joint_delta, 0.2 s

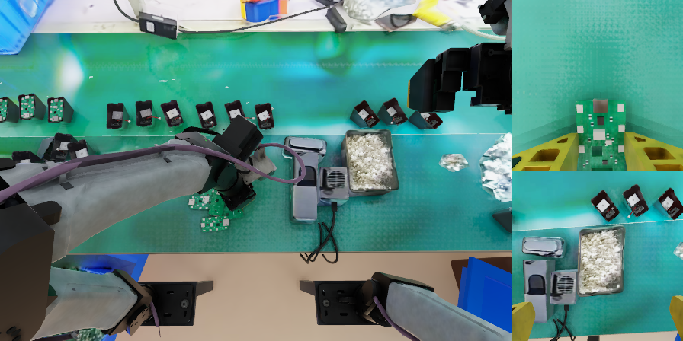R joints -13 76 97 -83 -5 -10, 274 -275 306, 47 -1 -89, -2 -100 0, 94. L joints -37 96 50 -33 4 18, 239 37 14, 11 -17 -98, -83 -56 1, 30. Camera 57 -3 561, 40 0 -92, 0 -100 0

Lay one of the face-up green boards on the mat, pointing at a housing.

L517449551400498500494
